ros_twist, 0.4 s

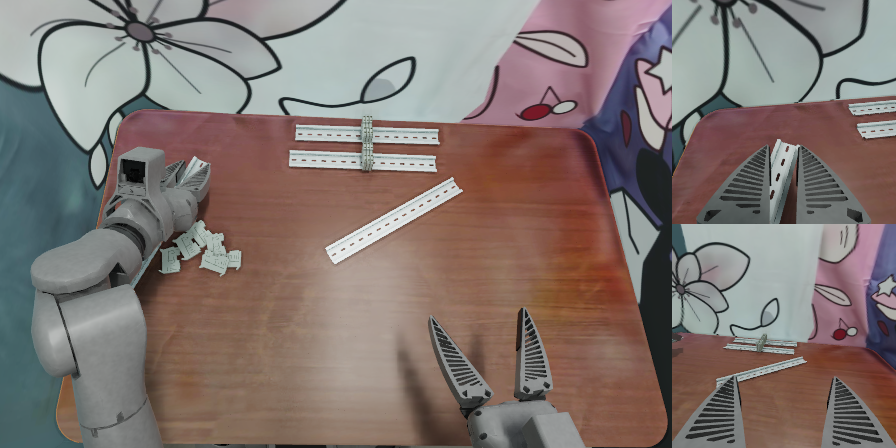R 350 -273 162, 92 -4 -38, -3 -100 2, 119. L 669 138 67, 73 -18 -66, -24 -97 0, 36. Camera 325 -40 724, 31 -9 -95, -12 -99 5

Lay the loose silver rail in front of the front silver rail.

right_twist: {linear: {x: 0.000, y: 0.000, z: 0.000}, angular: {x: 0.00, y: 0.00, z: 0.00}}
right_gripper: {position: 0.119}
left_twist: {linear: {x: -0.071, y: -0.215, z: 0.053}, angular: {x: 0.05, y: 0.00, z: -0.26}}
left_gripper: {position: 0.000}
